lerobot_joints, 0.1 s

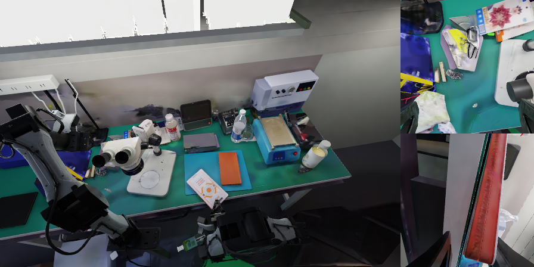R joints 99 132 53 -47 79 25, 126 -48 6, 99 4 -16, 15 21 97, 37. L joints 41 89 110 -87 18 37, 273 482 315, 49 2 -87, 1 -100 -2, 98. Camera -129 21 862, 62 0 -78, -3 -100 -2
{"right_j1.pos": 98.9, "right_j2.pos": 131.9, "right_j3.pos": 53.0, "right_j4.pos": -47.2, "right_j5.pos": 78.7, "right_j6.pos": 24.7, "right_grip.pos": 38, "left_j1.pos": 41.2, "left_j2.pos": 89.4, "left_j3.pos": 110.3, "left_j4.pos": -87.3, "left_j5.pos": 17.8, "left_j6.pos": 37.1, "left_grip.pos": 100}

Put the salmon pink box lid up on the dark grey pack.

{"right_j1.pos": 98.4, "right_j2.pos": 129.2, "right_j3.pos": 53.0, "right_j4.pos": -43.8, "right_j5.pos": 79.9, "right_j6.pos": 22.1, "right_grip.pos": 11, "left_j1.pos": 41.2, "left_j2.pos": 89.4, "left_j3.pos": 110.3, "left_j4.pos": -87.3, "left_j5.pos": 17.8, "left_j6.pos": 37.1, "left_grip.pos": 100}
